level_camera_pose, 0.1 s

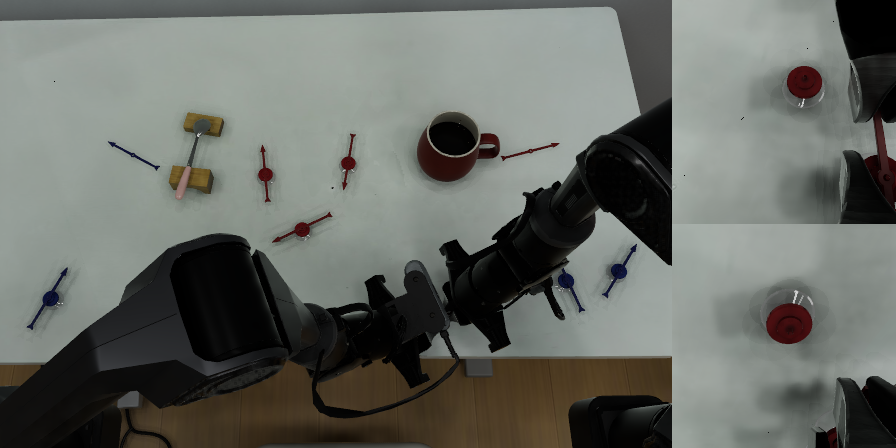R 155 811 178, -19 98 -9, 39 -1 -92, 7. L 117 815 162, 63 73 25, 37 0 -93, 22. Camera 855, -1 94 35, 100 1 0
R539703294481598491539499408007 L529704290563573525537500407022

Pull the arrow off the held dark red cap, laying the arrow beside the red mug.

R539701294481598491538499408000 L529703291563573525537500407011
